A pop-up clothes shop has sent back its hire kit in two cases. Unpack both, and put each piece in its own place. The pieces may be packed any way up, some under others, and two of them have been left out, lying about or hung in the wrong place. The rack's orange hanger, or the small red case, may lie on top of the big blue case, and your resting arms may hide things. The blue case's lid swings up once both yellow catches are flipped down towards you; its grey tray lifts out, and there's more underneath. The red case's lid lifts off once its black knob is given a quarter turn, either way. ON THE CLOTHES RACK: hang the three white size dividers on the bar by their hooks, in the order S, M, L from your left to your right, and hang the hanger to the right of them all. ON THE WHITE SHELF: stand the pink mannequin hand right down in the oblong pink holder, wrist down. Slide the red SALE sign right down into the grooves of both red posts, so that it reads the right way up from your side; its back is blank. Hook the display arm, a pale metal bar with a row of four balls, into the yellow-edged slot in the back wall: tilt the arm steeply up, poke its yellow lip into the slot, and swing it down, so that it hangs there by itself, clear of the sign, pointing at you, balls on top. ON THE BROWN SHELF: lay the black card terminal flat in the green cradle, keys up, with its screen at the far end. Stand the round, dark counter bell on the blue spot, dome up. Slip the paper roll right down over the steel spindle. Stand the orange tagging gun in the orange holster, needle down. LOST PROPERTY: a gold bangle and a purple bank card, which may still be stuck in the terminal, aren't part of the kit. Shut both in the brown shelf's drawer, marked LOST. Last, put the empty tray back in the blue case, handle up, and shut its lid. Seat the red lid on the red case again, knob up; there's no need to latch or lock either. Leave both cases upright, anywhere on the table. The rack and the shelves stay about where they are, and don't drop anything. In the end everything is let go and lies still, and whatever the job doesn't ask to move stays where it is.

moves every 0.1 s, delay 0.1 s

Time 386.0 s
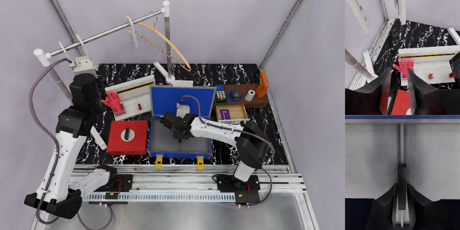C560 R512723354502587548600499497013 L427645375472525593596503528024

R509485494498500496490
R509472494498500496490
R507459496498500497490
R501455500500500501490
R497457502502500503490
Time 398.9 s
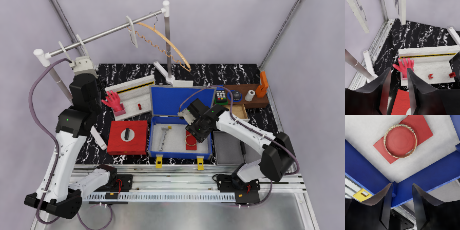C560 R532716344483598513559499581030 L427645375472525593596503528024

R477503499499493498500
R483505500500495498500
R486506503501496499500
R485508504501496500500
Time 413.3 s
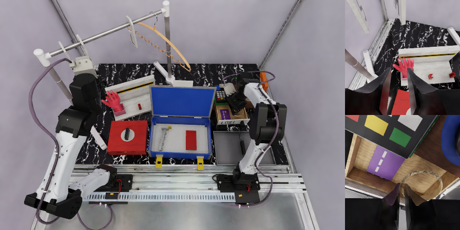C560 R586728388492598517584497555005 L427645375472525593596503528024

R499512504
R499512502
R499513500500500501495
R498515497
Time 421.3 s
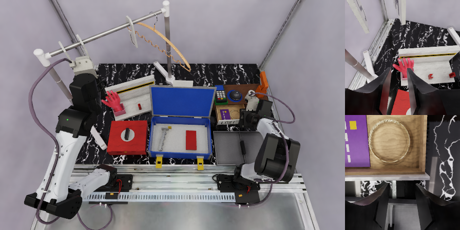C560 R599731374497582557600500505039 L427645375472525593596503528024

R498504499
R498502499
R498502499
R498502499
R498502499
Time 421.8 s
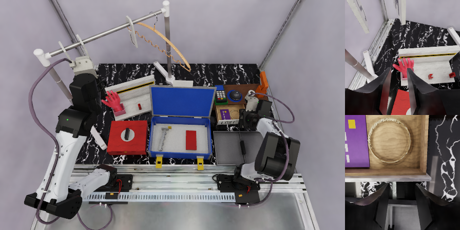C560 R599732375497582557600500505039 L427645375472525593596503528024

R500502499
R501502499
R502501499
hold
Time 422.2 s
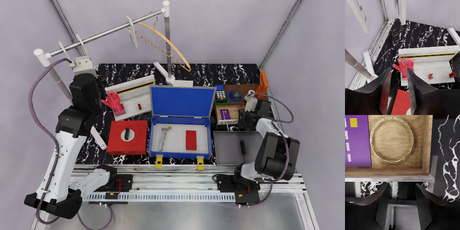C560 R598732374497582557600499506039 L427645375472525593596503528024

hold
hold
R500500500500500500469
R500500500500500500469
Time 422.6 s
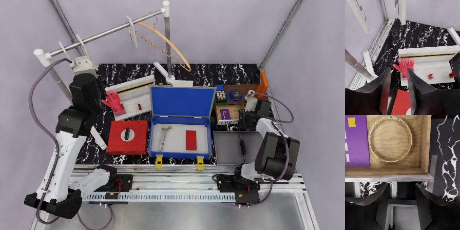C560 R598732374498583556600499505030 L427645375472525593596503528024

R500500500500500500478
R500500500500500500495
R500500500500500500495
R500500500500500500495
R500500500500500500504
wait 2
R501500500
R501499508500501500500
R500499515
R500499527
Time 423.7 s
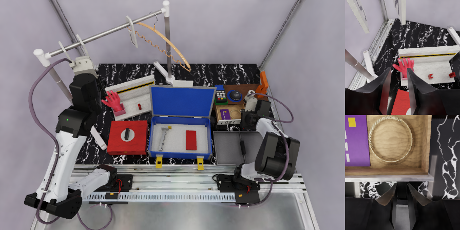C560 R598732375498582557600499506013 L427645375472525593596503528024

R499499535
R499499537
R499499534
R500500525
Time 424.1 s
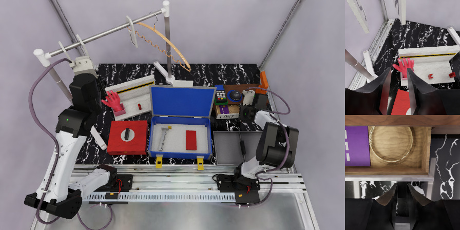C560 R598732385498582557600498506013 L427645375472525593596503528024

R500500521
R500500518
R500500517
R500500515
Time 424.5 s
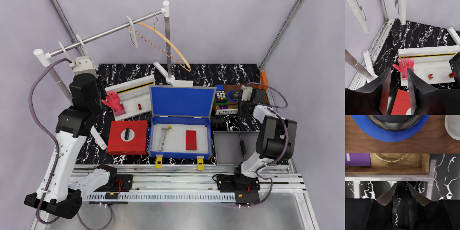C560 R597732392498582557600498507013 L427645375472525593596503528024

R500500512
R500500511
R500500511
R500500511
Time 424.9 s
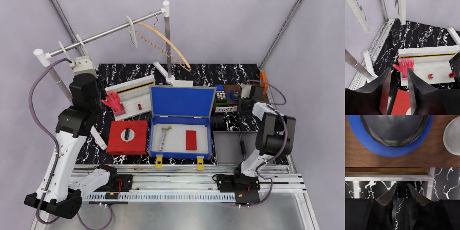C560 R597732396498582558600498507013 L427645375472525593596503528024

R500500509
R500499506
R500500503
R500500501
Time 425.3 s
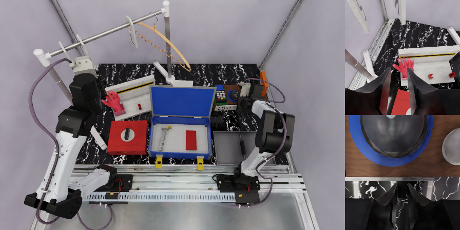C560 R597732398498582558600498507013 L427645375472525593596503528024

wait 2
R501500502
R500500503
R500500504
R500500500500500500500
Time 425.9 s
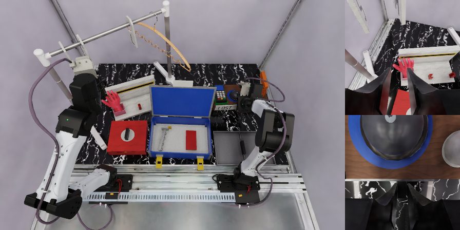C560 R597732398498582557600499506013 L427645375472525593596503528024

hold
R500499500
R500498499
R500498499
R500497498
R500497498
R500497498500500500522
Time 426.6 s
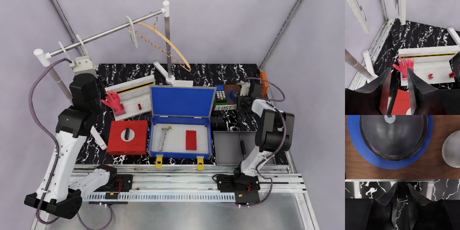C560 R597732398498583556600499506013 L427645375472525593596503528024

R500497498500500500522
R500497498500500500518
R500496499
R500496500
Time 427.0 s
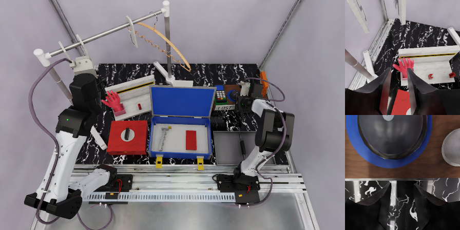C560 R597732398498583556600498506035 L427645375472525593596503528024

R500496500
R500496501
R500496499
R499497498500500500500
R499492494499500501500
R499486490
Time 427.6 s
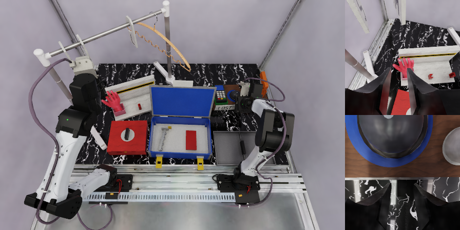C560 R597733397498584555600499506035 L427645375472525593596503528024

R498477488499500501500
R498471489500501501500
R491467487501504504500
R485464485502507506500
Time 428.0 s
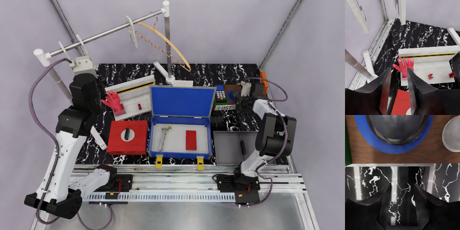C560 R596727393498585553600499505035 L427645375472525593596503528024

R473461478503510509500
R461459472504511510500
R454464464503512511500
R453471458501513512500
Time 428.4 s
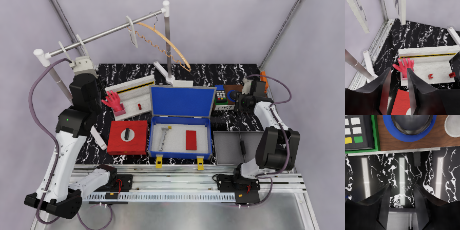C560 R586712387495580560600507498035 L427645375472525593596503528024

R460479460499514511540
R467483464498514510540
R474488470497513508535
R474493470496512505509
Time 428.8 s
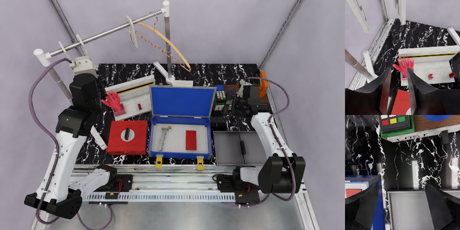C560 R574703377493577563598516492075 L427645375472525593596503528024

R473497470495511504505
R473499471495510502500
R474503472494509501500
R474507473493508499500
